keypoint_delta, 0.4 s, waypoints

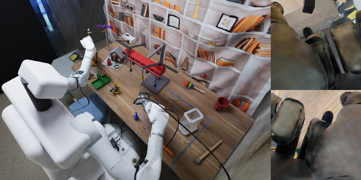R 71 1005 665, 45 67 59, 73 10 -67, 22, tips -41 -145 241, -40 -175 241, -18 -139 143, 9 -133 147, 29 -139 138. L -393 1040 1286, 30 93 21, -72 8 69, 41, tips -15 149 233, -16 200 233, 1 151 133, 23 148 131, 42 154 122. Camera 1185, 0 80 60, 100 0 0

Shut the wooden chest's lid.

R500500500496499503503500497t500499500i500500500r500500500 L499504504509499496501498501
